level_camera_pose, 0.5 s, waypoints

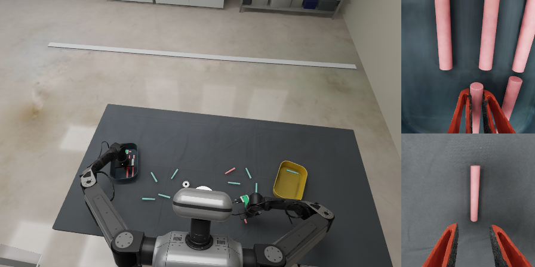R 271 1297 340, 0 100 0, 97 0 26, 30. L -422 1343 634, -1 100 0, 99 1 12, 9. Camera 1363, 2 83 56, 100 -2 0
R568824335500600500597500526030 L395836408499600500599501512009

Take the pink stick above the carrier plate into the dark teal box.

R568826335500600500597500526030 L395836409500600500599500512022
